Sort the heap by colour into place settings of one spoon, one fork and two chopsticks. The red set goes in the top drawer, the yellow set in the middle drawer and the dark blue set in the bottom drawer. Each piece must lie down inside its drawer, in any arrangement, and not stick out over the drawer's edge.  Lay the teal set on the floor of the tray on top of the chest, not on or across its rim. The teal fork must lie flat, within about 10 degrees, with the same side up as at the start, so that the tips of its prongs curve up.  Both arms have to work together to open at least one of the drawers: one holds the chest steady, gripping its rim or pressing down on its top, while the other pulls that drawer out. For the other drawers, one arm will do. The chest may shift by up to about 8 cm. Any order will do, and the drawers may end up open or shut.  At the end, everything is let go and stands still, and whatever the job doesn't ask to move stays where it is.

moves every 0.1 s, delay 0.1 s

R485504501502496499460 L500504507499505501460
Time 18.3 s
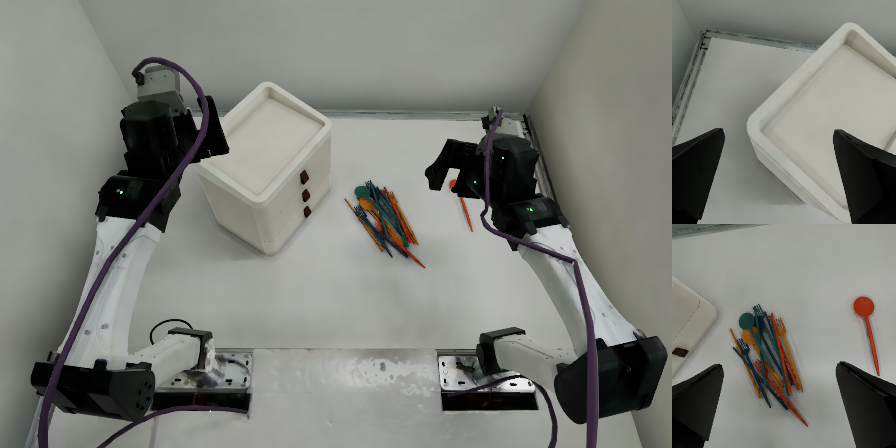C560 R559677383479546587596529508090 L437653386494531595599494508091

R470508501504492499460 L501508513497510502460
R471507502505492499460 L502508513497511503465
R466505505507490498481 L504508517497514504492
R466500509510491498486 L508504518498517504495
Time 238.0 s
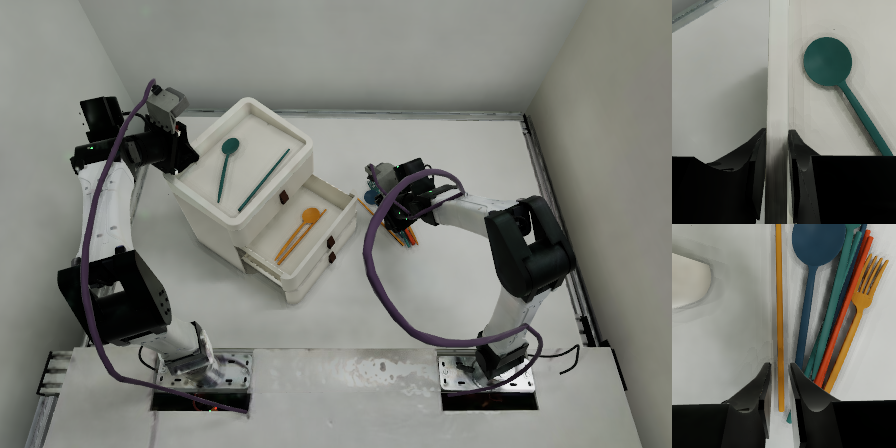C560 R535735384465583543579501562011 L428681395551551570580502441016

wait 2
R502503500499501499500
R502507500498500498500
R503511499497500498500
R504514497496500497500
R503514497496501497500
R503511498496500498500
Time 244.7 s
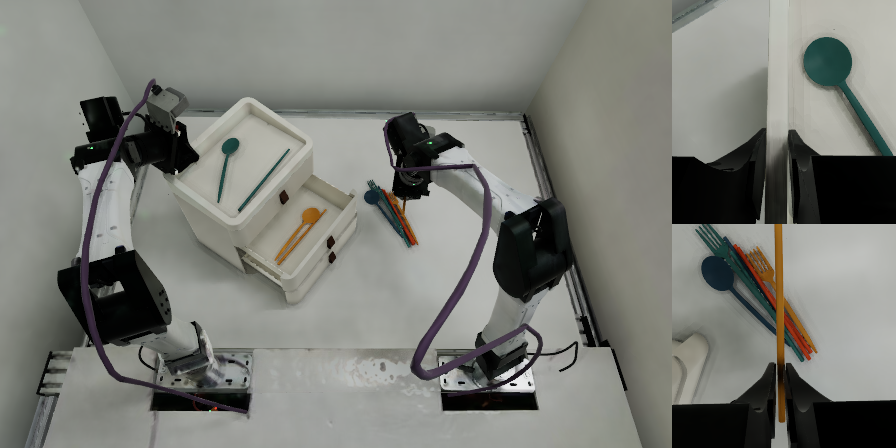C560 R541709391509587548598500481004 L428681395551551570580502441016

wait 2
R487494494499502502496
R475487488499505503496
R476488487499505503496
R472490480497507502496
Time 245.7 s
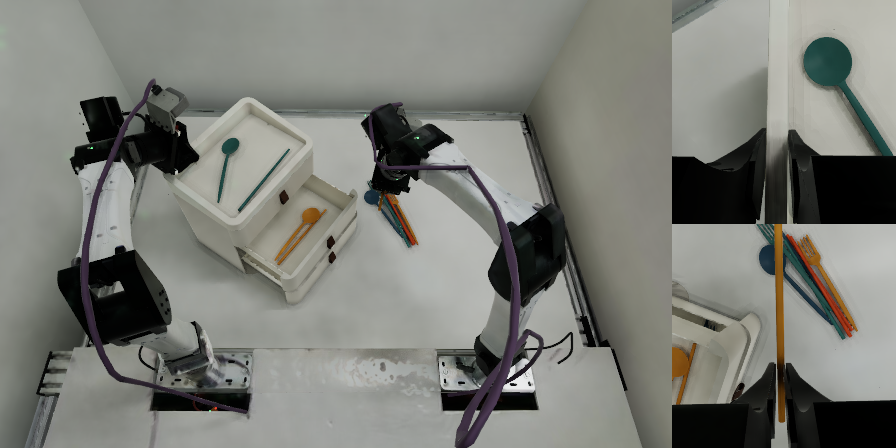C560 R525696387501585552597513477004 L428681395551551570580502441016

R482513477492513498496
R475510475493514499496
R479510480494511498496
R479511480495511499496
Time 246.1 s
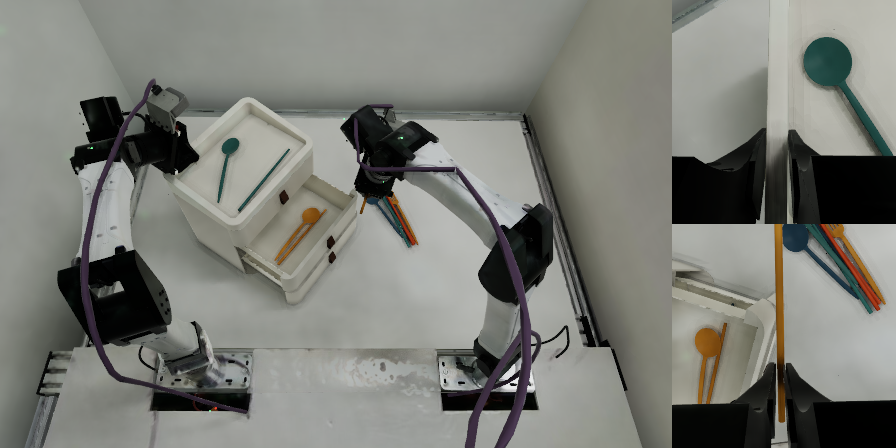C560 R516693382499587550594518470004 L428681395551551570580502441016

R480514481495513499496
R473515478496514500496
R478516482496511499496
R477518481496511500496
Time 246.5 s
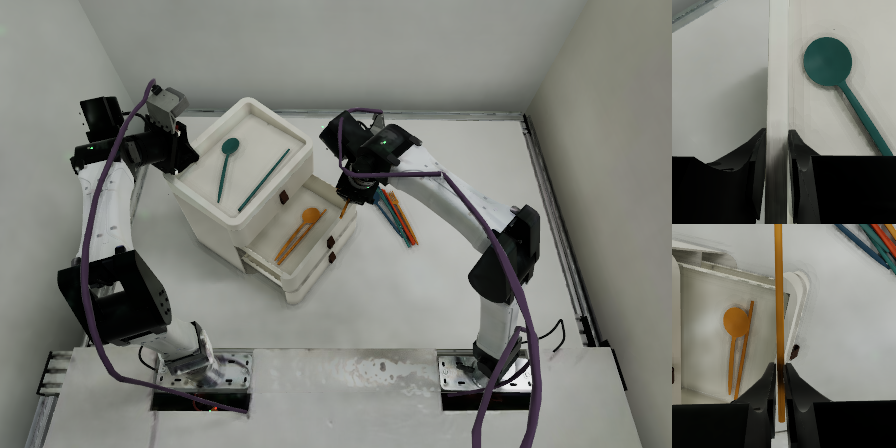C560 R506690377497587549590524463004 L428681395551551570580502441016

R478519482497513501496
R471519480497514502496
R477519484498511500496
R475520483498511500496
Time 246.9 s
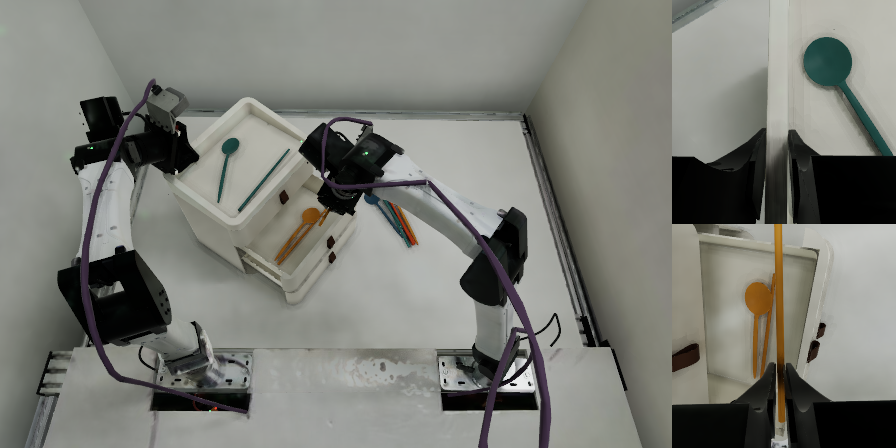C560 R497690371494587549585530456004 L428681395551551570580502441016

R476520485498512500496
R470519484499514502496
R477520486499511500496
R481532488497510497496
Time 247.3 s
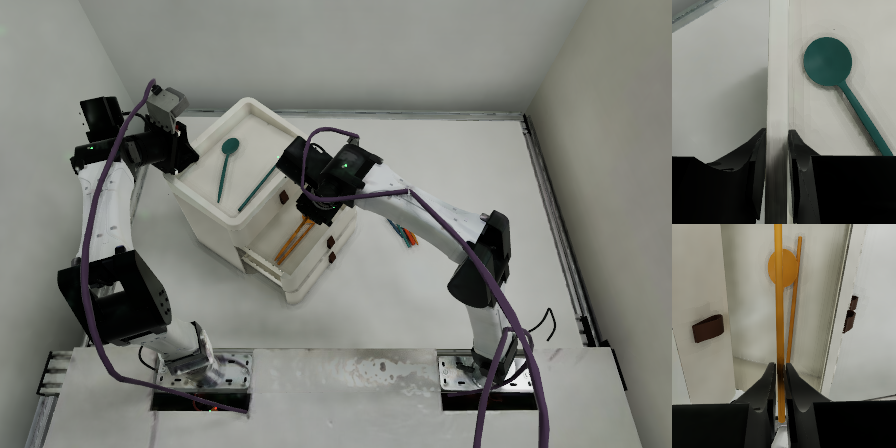C560 R486690366490587549578537450004 L428681395551551570580502441016

R484542493496510494496
R488541498497509493496
R493547498497506490496
R500546499497504488496
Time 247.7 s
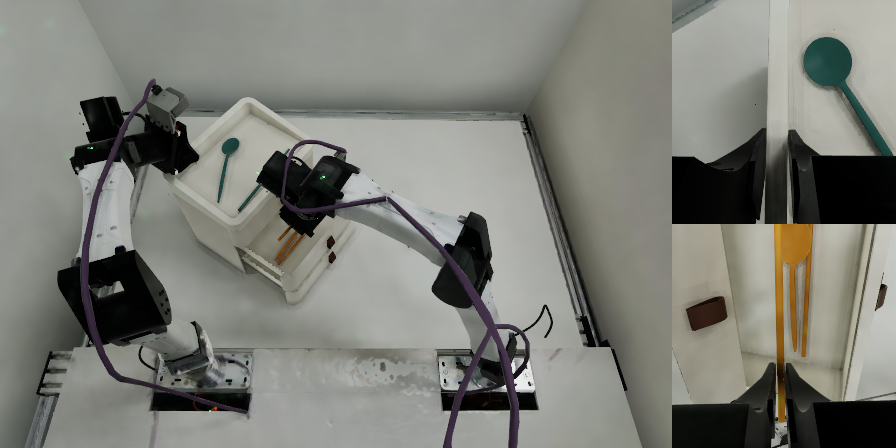C560 R479696364491588547574537445004 L428681395551551570580502441016

R502542502497504489496
R503539503498503489496
R504537503498503489496
R505533502498502490496
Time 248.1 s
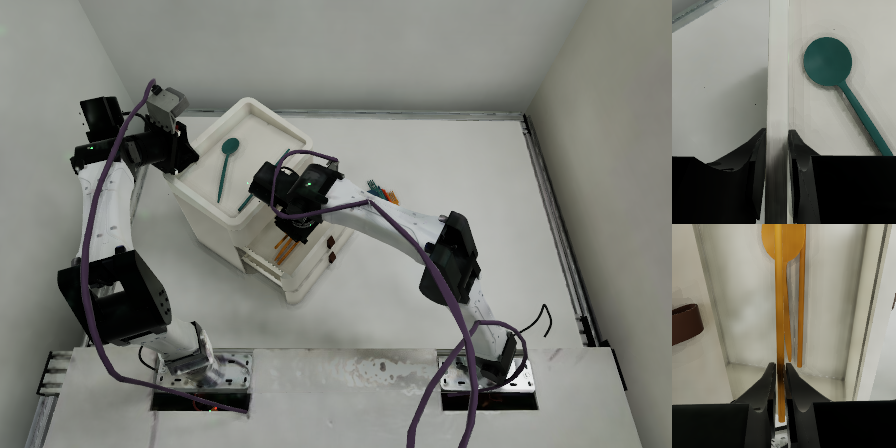C560 R478704364496589545575532443004 L428681395551551570580502441016

R506529502499502491496
R507529501499502490496
R507529501498502490496
R507531502498502490496
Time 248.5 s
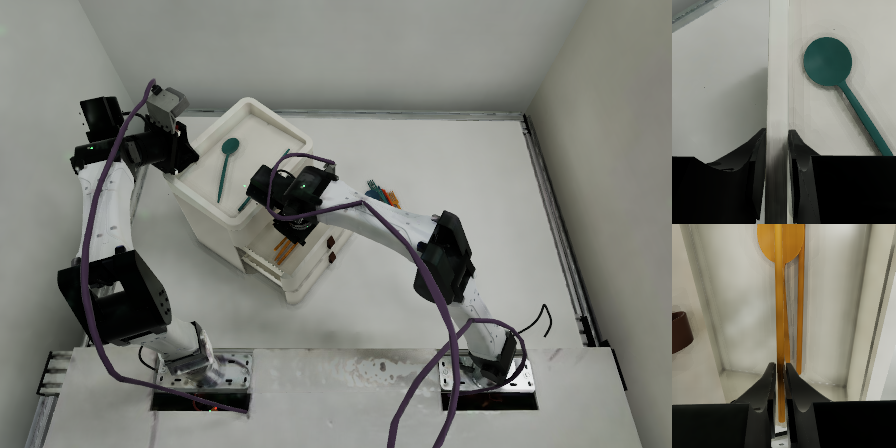C560 R477707365497590544576531442004 L428681395551551570580502441016

R508532501498502490496
R510528500498502490496
R510524500499502491514
R510522500499502491512
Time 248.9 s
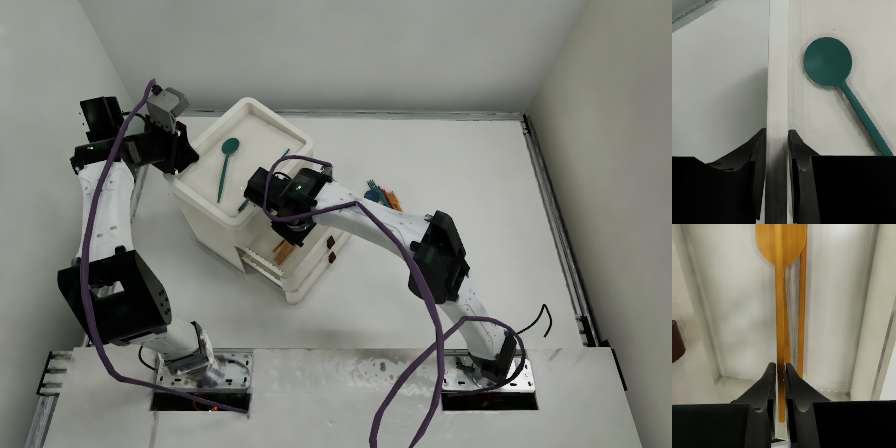C560 R476710365498590543576529442004 L428681395551551570580502441016

R510521500499502491510
R510521500499502491500
R511522499499502491500
R511521498499502492500
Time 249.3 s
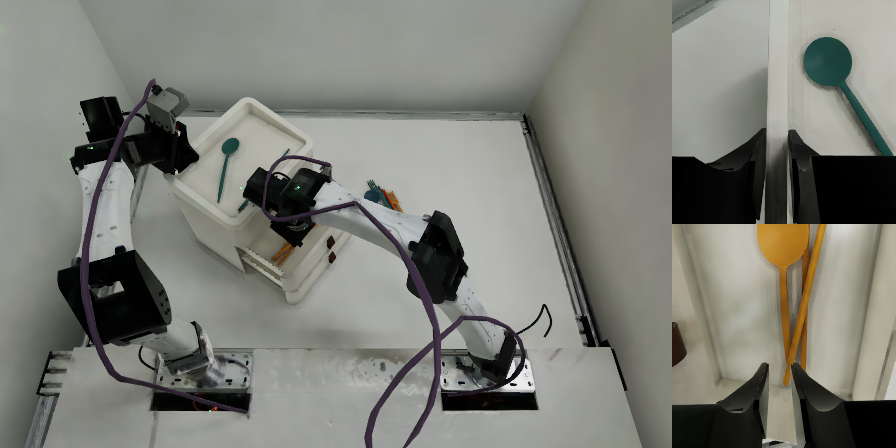C560 R476711366500590543576528442015 L428681395551551570580502441016

R510514498499502494500
R508508497499501496500
R506506497499500497500
R504505497
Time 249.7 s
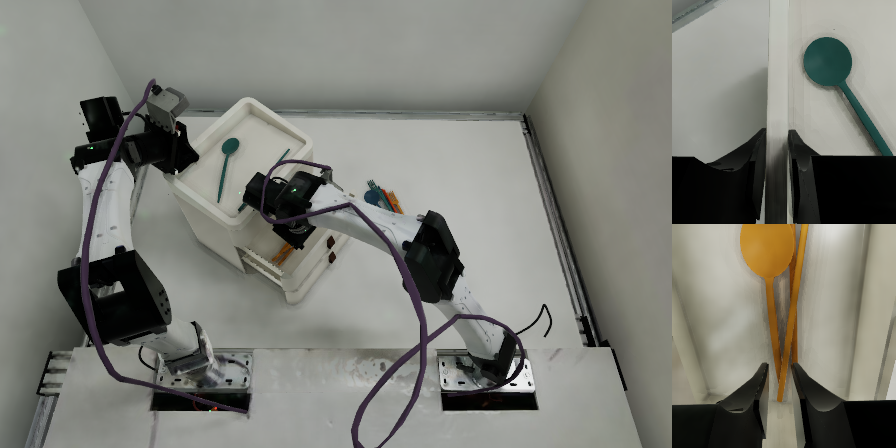C560 R477714366505590543576525440015 L428681395551551570580502441016

R502503498
hold
hold
hold
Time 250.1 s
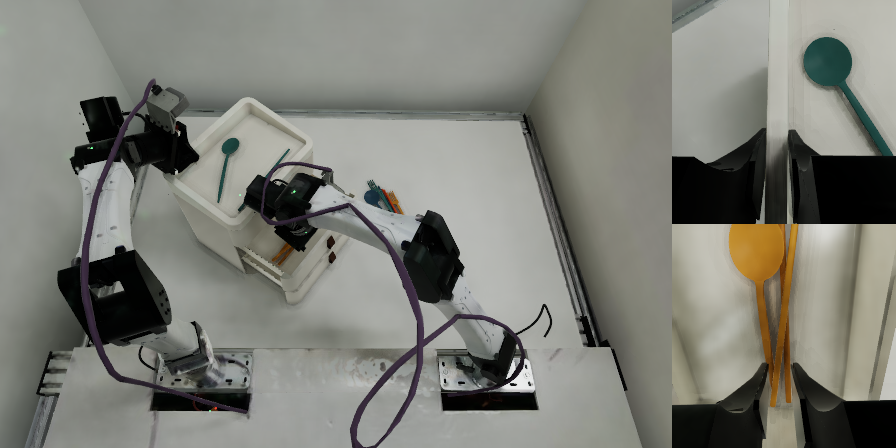C560 R478716365506590542577523440015 L428681395551551570580502441016

hold
R499499499
R499499499
R499499499
R498498500
R498498500
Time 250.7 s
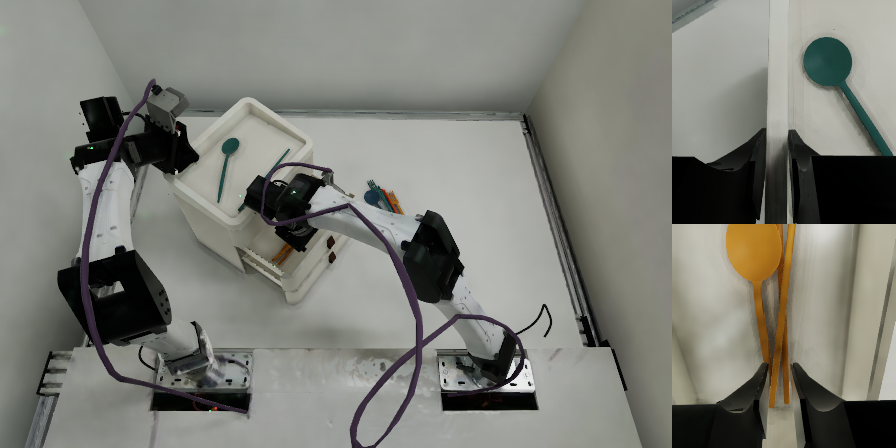C560 R479716365507590542577522440015 L428681395551551570580502441016

R498497500
R500482502501500504507
R501467504502500507507
R503449507503499511505
R506431509504499515500
R517430515505494514500
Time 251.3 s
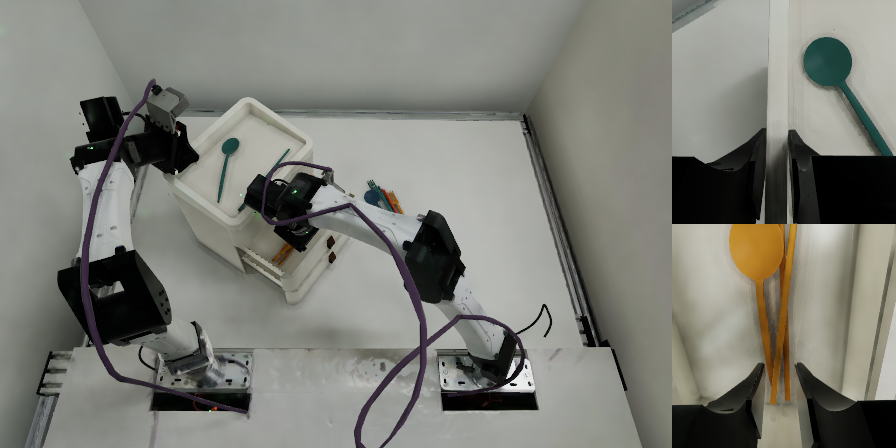C560 R479713365505590543577524441022 L428681395551551570580502441016

R528439521505491511500
R533457523504489506500
R534479524503486502500
R531492523503483499500
